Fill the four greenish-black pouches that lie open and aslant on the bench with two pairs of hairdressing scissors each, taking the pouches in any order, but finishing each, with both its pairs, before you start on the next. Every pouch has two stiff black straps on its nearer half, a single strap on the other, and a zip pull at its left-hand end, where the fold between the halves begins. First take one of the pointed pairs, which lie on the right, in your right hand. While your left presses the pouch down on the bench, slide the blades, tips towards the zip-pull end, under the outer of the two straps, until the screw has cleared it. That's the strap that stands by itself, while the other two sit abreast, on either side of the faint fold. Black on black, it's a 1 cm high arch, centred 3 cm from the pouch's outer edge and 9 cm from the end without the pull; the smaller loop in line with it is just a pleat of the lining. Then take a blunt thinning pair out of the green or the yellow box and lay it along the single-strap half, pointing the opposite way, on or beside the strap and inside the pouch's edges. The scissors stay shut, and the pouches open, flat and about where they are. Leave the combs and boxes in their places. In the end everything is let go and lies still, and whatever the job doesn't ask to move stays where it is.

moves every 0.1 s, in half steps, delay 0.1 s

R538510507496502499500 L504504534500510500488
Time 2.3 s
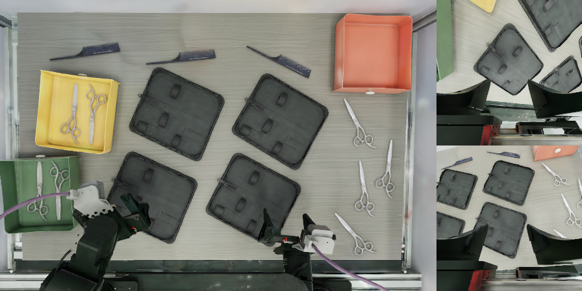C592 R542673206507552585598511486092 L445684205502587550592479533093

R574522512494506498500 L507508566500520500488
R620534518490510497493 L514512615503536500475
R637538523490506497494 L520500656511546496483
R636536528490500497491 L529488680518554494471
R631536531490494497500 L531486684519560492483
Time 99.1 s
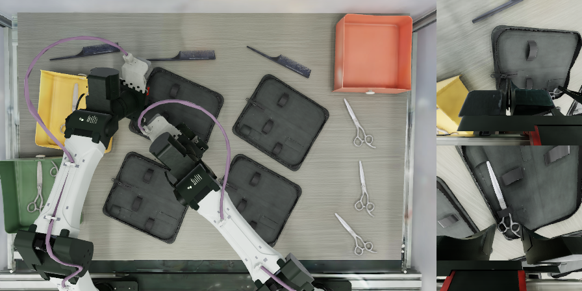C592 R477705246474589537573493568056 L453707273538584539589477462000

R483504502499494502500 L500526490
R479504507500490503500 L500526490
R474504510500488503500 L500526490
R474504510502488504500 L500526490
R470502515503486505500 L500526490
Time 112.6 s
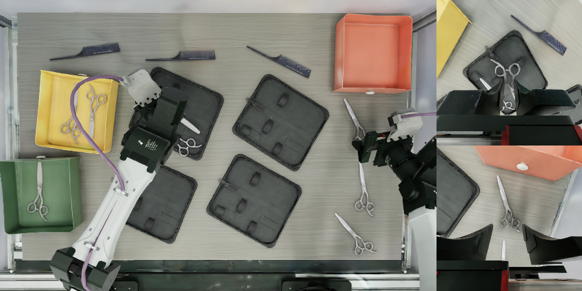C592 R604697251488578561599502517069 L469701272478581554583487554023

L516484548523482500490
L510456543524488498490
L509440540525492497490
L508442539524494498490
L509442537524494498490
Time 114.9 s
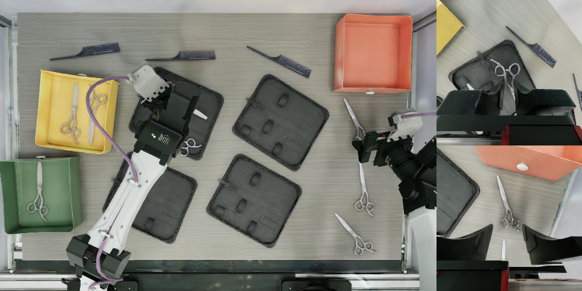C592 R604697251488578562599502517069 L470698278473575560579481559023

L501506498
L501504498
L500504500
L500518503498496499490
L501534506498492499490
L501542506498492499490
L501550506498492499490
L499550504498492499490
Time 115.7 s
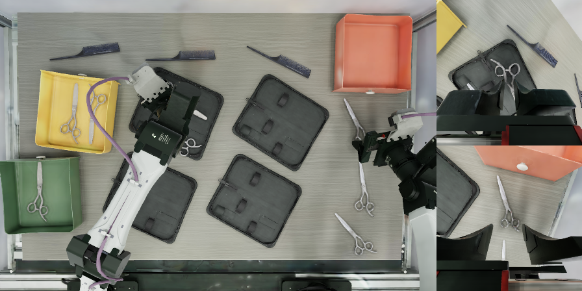C592 R604697251488578562599502517069 L470699278473575560578480559023

L499550504497494500490
L499552502496494502507
L497552500496494502500
L497550500496494502500
L497550500496494502500
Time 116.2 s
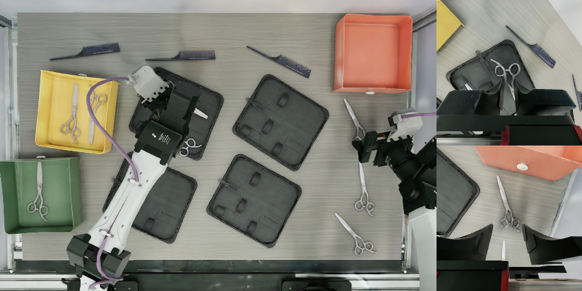C592 R604697252488578562599502517069 L471699279473575561577479560023

L497546498495496503500
L495530496495496503514
L496504499499498502512
L491470493502498501509
L485448486
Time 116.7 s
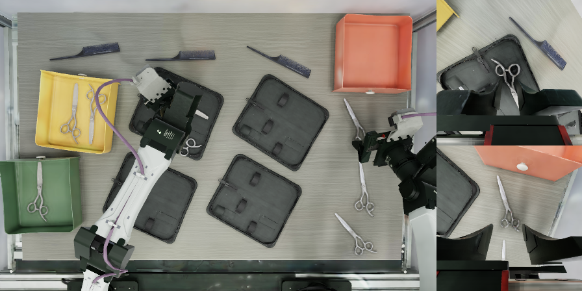C592 R604697252488578562599502517069 L471706279472576558576481562035

R503518500 L482422478
R504536501 L479394471
R506546499500502500500 L514366473505520494495
R503550500 L548350477509538489495
R503554500 L603380472509570479488
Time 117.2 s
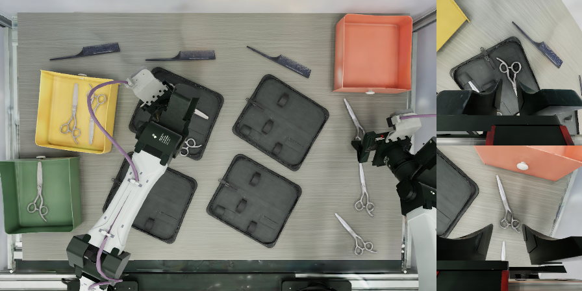C592 R604699252489577563599501517069 L470695276474575560578480560030

R504558501 L649420462507598475491
R504554498493502502500 L678454451505616468485
R502548497492502504500 L687464449503626464491
R502538494493502502500 L684458443502628458488
R501534496493502502500 L681448438502630456493
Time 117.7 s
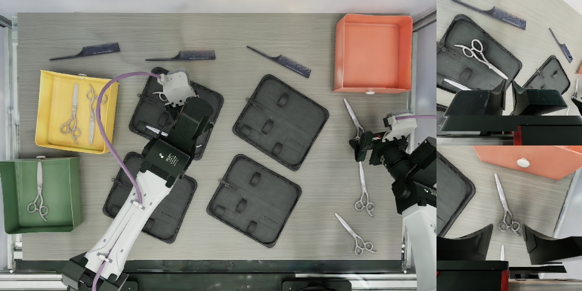C592 R605702252489576564599500517069 L493691268515578561593468517012

R502534494493502502500 L658484438501616460488
R501534493493502502500 L639524439499604466494
R501532493493502502500 L599562455497574478500
R501522493 L570570481498550483500
R501508496 L546530500504532485500
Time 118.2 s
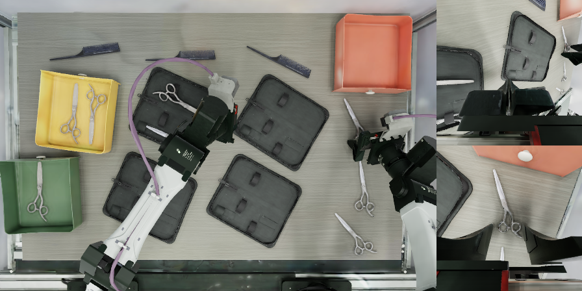C592 R605706252489578562599501517069 L515701258555575535583453470000

L534484512511522483500
L529450512514518483500
L526444513514514483500
L521448509511514486500
L519450508510514487500
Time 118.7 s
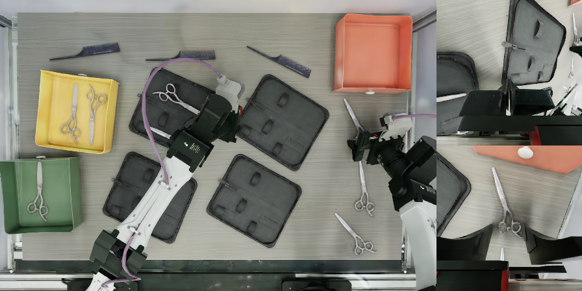C592 R605706252489578562599501516069 L517705258558574533581451467000

L518454506509512489500
L512466504506508492500
L504484498501504496500
L498492496
L496494499
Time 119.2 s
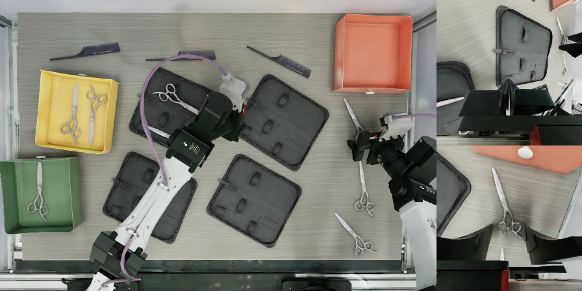C592 R605706252489578562599501516069 L520700259564570532576448460000

L496494499
L497496500
L498496499
L497496500
L497496500
L497496500
L498496499
L498496499
L497496500
L497496500
hold
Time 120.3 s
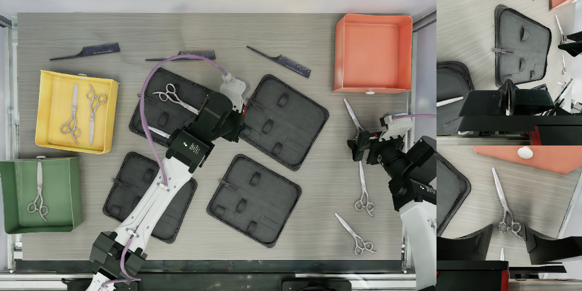C592 R605706252489578562599501516069 L520700259564570532576448460000

hold
hold
hold
hold
hold
R500502500499500502460
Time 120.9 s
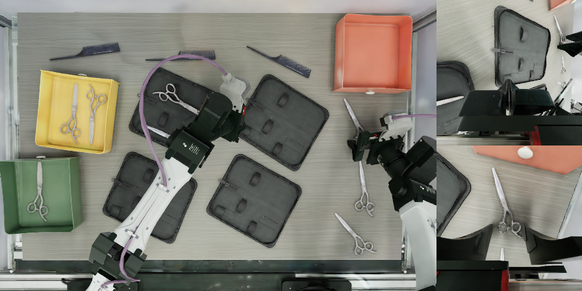C592 R605706252489578562599501516069 L520699259564570532576448460000

R500502500499500502460
R498500499499500502460
R497500500499498502460
R497500500499498502460
R497500500499498502460
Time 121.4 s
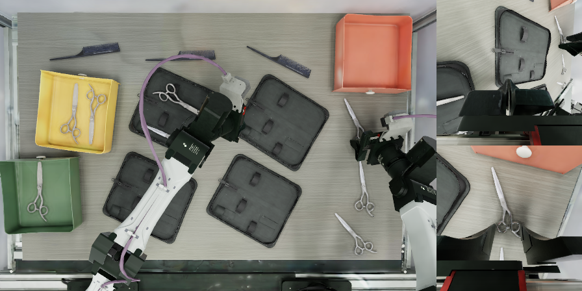C592 R605706252489578562599501516056 L520699259564570532576449460000

hold
hold
hold
hold
hold
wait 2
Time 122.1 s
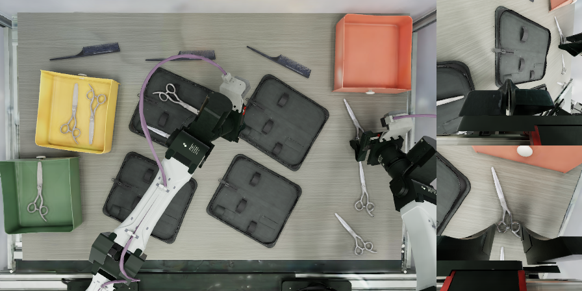C592 R605706251489578561599502516056 L520699259564570532576449461000

R499486504 L502518497
R499472504 L505534494
R501448506 L505538494
R503422510 L506532499
R501384508508498496490 L508518506
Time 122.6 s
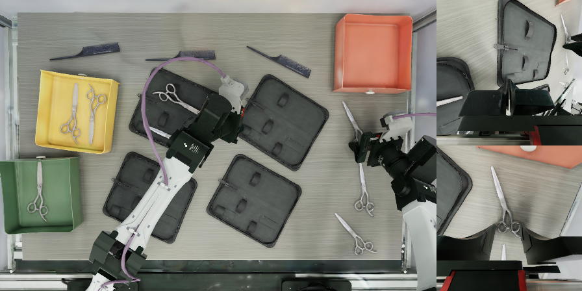C592 R604705249486581556599506516056 L519704257563571531577449462000

R501348511513496493490 L509514507505502497500
R475346486519484489490 L508520503
R452366457520472488490 L506524502
R424412422517460485490 L506526499
R406456399511454486490 L507528501
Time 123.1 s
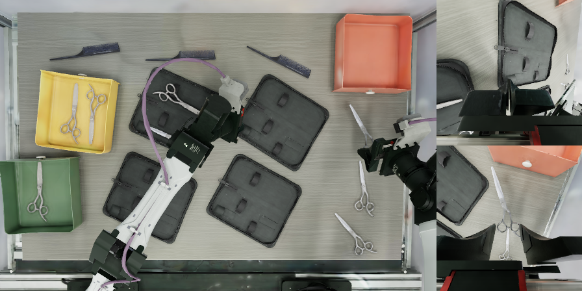C592 R600685242485580558598503522056 L519704258564570532576448461000

R395482395508448486490 L506534499
R394484402511446486490 L506538499
R404484418514448485490 L506536499
R411488428517452485490 L506534499
R431512469514464488490 L506530499
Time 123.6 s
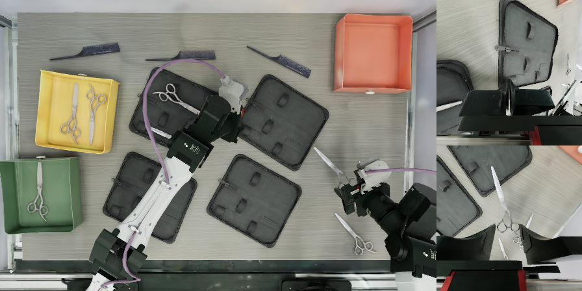C592 R581685219474582550588499548056 L519705259564569533576448461000

R449536501510476490490 L504532498
R472544526507486491490 L504532498
R489542540509494489490 L504532498
R500536538508498486490 L502532497
R506530535510500485490 L501532496
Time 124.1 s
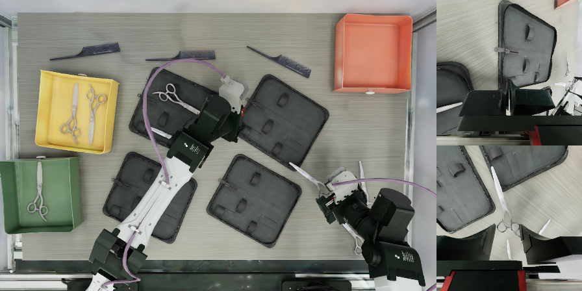C592 R573693216470585543582500558056 L520705259565568534576448460000

R507518531510500487490 L501532493
R506508528511502489490 L501524493
R506500528512502491490 L499516494
R505496527513500493490 L499516494
R503496525513500493490 L499516494
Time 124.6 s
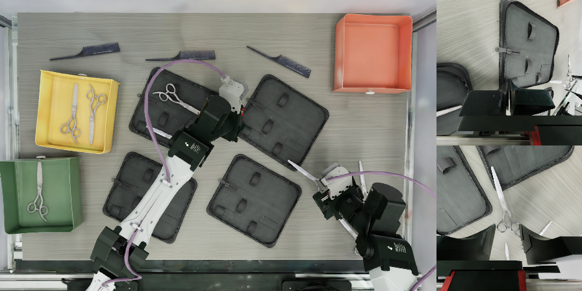C592 R574696217473587542582498558056 L520707259565569534576448460000

R503496525512500494490 L499516494
R503496522512500494490 L499514494
R502496520510502497490 L499514494
R503496512507502498490 L499514494
R501496508 L499514494
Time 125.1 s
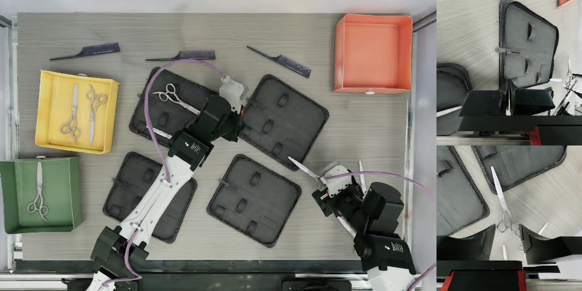C592 R574696220475585546582493557056 L520707259565568534575448460000

R500496503 L499514494
R500498500 L499514494
L499516494
L499514494
R497506500492500494505 L498516493
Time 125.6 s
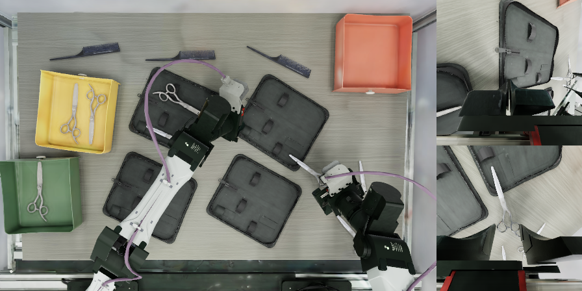C592 R574695220475585547582492557056 L520707259565568534575448460000

R496512502483500489500 L498516493
R493516505475502483500 L499514494
R497516508470504479500 L499514494
R504504508478504483500 L499514494
R509500502486506489500 L499514494
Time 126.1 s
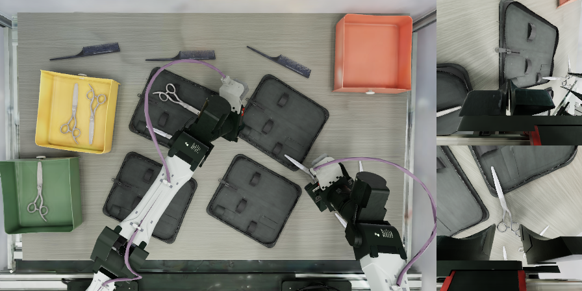C592 R572699221481591538580492559056 L520707259565568534575448460000

R511498496491504493500 L499514494
R509498495494504495500 L499514494
R508498496494502495500 L498514493
R505498497494502495500 L499514494
R502500501495502496500 L499514494
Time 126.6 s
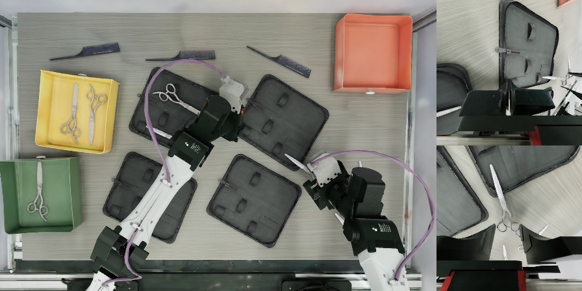C592 R573699221484592535581492558056 L520707259565568534575448460000

R495502503 L498514493
R488506509 L499514494
R485508513 L499514494
R481508518 L498514493
R478508521 L498514493
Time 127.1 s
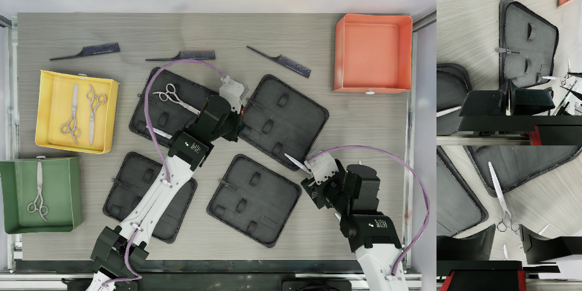C592 R572700221487594532581492557056 L520707259565568534575448460000

R475506526 L499514494
R474506530508498503500 L498514493
R470504535511498506500 L498514493
R468504538512500507500 L498514493
R461506543515500510500 L499514494
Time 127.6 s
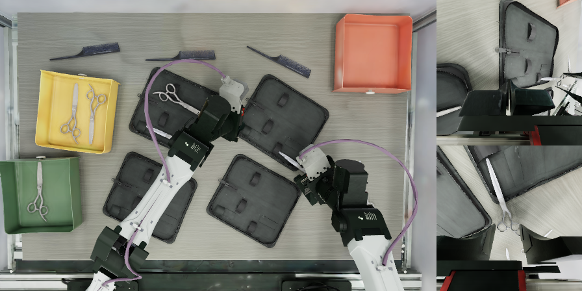C592 R567702223486594531581493558056 L520707259565568534575448460000

R456506547517500511500 L499514494
R455504548517498511500 L498514493
R455504548517498511500 L499514494
R465498541515498510500 L498514493
R476494534514500508500 L498514493
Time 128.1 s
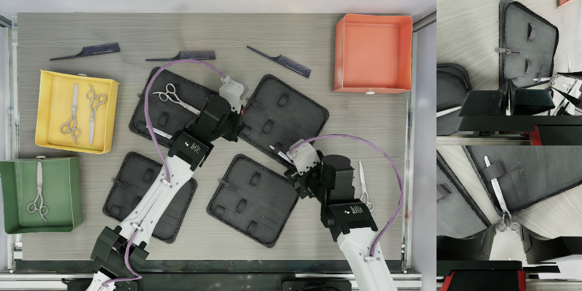C592 R561705228484592535581492558056 L520707259565568534575448460000

R483490528512500507500 L498514493
R486490525511498506500 L499514494
R488492521509498507500 L498514493
R490492520508498506500 L498514493
R488492519508498506500 L499514494
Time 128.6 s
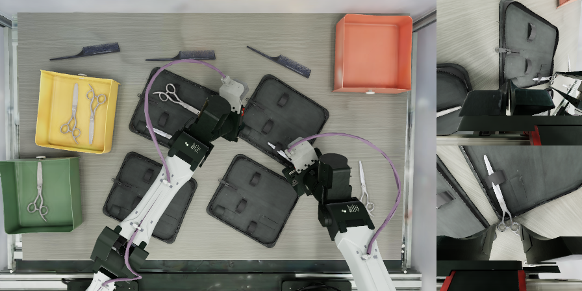C592 R560705229483591537582492557056 L520707259565568534575448460000

R490494513506498505500 L498514493
R491494511505498504500 L498514493
R494494508 L498514493
R496496505 L498514493
R496496502 L498514493
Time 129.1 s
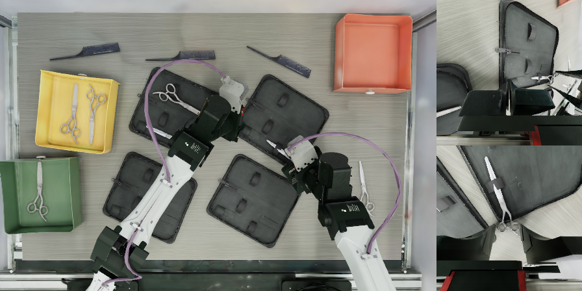C592 R560704231482590539582492557056 L520707259565568534575448460000

L499514494
L498514493
L498514493
L498514493
R495500503 L498516493
R491502505497500498500 L499514494
R489504507495502496500 L498514493
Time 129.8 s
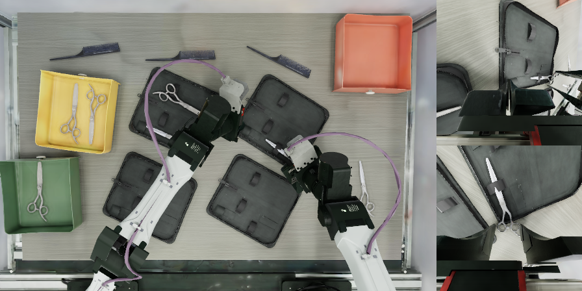C592 R558704232481590540581492558056 L520707259565568534575448460000

R488508506492502494500 L498514493
R493512499491504493500 L498514493
R501512496491504493500 L498514493
R505514494491506493500 L498514493
R501514498491504493500 L498514493
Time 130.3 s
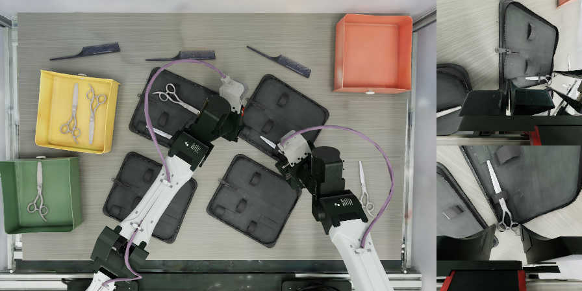C592 R555704234481590538581492559056 L520707259565568534575448460000

R497516500491504493500 L498514493
R492516504493504492500 L498514493
R489512504497502495500 L498514493
R492510504497504495500 L498514493
R500510500497504495500 L498514493
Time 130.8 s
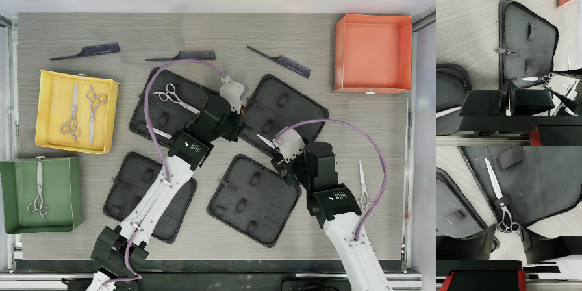C592 R553705236482592536581493559056 L520707259565568534575448460000

R499510502497504495500 L498514493
R500510500495504493500 L498514493
R503510500495504493500 L498514493
R503510500495504493500 L498514493
R505510497495504493500 L498514493
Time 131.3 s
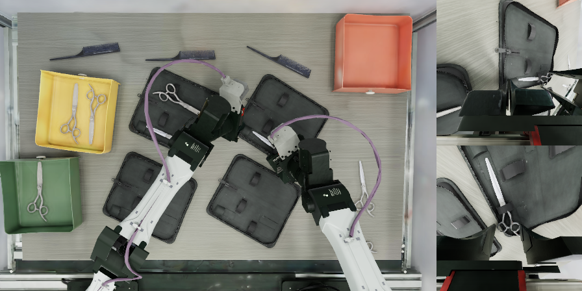C592 R550705238481591537581493559056 L520707259565568534575448460000

R507510495493504492500 L498514493
R502510497493504492500 L498514493
R498508499495502493500 L498514493
R494508501495502493500 L498514493
R496508499497502495500 L498514493
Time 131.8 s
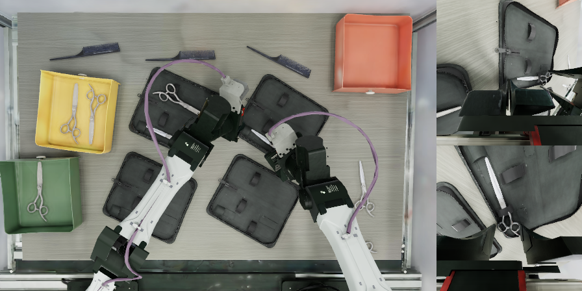C592 R549705239483592536581493558056 L520707259565568534575448460000

R493506502497498495500 L498514493
R491504505498494496500 L498514493
R487504510497492498500 L498514493
R487502510500492497500 L498514493
R485502513501488498500 L498514493
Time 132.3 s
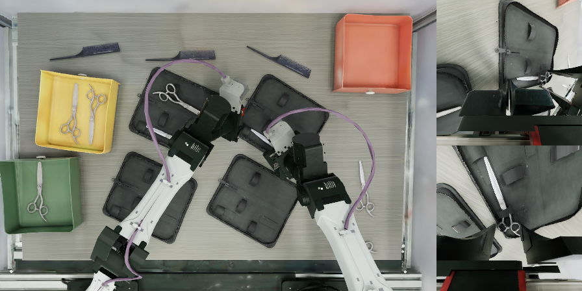C592 R549705239484593533581493559056 L520707259565568534575448460000

R481500518503484500500 L498514493
R477500523504480501500 L498514493
R478500521504482501500 L498514493
R478500521507484501500 L498514493
R478500521508486503500 L498514493
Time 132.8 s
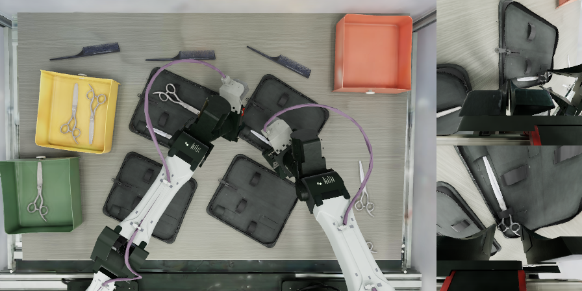C592 R548705240485594530579493561056 L520707259565568534575448460000

R478500521509488505500 L498514493
R478500521509488505500 L498514493
R478500521509488505500 L498514493
R480500520509490505500 L498514493
R480500520509492505500 L498514493
